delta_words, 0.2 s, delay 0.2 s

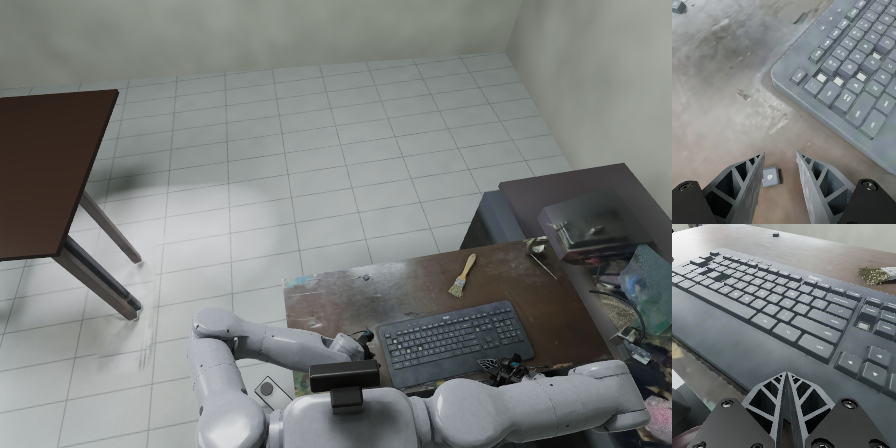R 407 1244 343, -55 61 57, 72 0 69, 0. L 53 1213 366, 27 90 34, 78 1 -63, 26. Camera 1266, -2 82 57, 100 3 0

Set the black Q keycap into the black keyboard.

L left 21 down 16 near 7 tipnear 1 ccw 9 open 1
